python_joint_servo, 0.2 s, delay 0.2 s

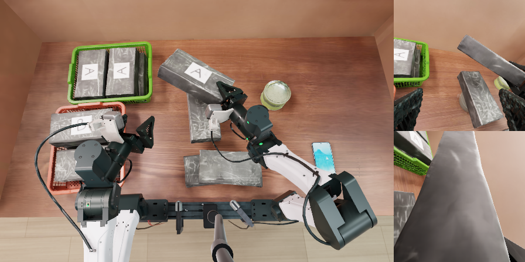R joints 30 80 33 43 -6 -69, 365 -26 247, 81 58 -8, 28 -26 93, 48. L joints 1 29 38 -26 20 -14, 246 206 307, 91 -31 -28, -21 -91 35, 88. Camera 15 26 913, 31 2 -95, 0 -100 -2
right.servo_j([0.518, 1.402, 0.574, 0.755, -0.110, -1.202])
right.gripper.move(0.048)
left.servo_j([0.024, 0.513, 0.664, -0.460, 0.356, -0.240])
left.gripper.move(0.088)

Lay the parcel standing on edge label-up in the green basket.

right.servo_j([0.593, 1.531, 0.647, 0.839, -0.176, -1.426])
right.gripper.move(0.004)
left.servo_j([0.004, 0.514, 0.619, -0.366, 0.384, -0.047])
